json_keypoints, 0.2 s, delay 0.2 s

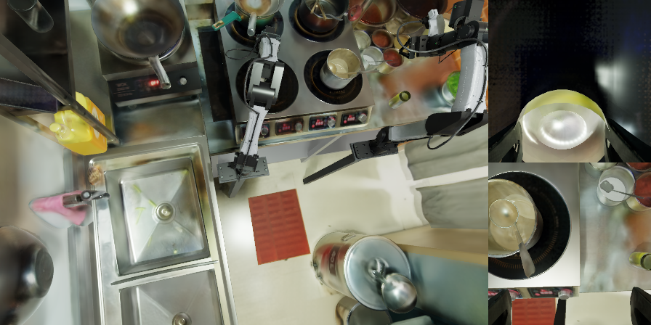R 278 -346 654, 45 0 -89, -1 -100 0, 80. L 398 157 368, 0 0 -100, -34 -94 0, 57. Camera -201 440 1415, 21 -14 -97, -18 -98 10
{"right": {"points": [223.4, -345.3, 760.8, 278.6, -295.8, 653.9, 277.3, -396.0, 653.8]}, "left": {"points": [398.5, 156.9, 487.6, 385.3, 120.8, 367.5, 411.2, 193.3, 367.6]}}

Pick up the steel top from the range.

{"right": {"points": [223.4, -345.3, 760.8, 278.6, -296.1, 654.0, 277.4, -395.7, 653.8]}, "left": {"points": [386.8, 160.3, 540.7, 375.9, 123.7, 421.4, 399.0, 191.4, 420.0]}}
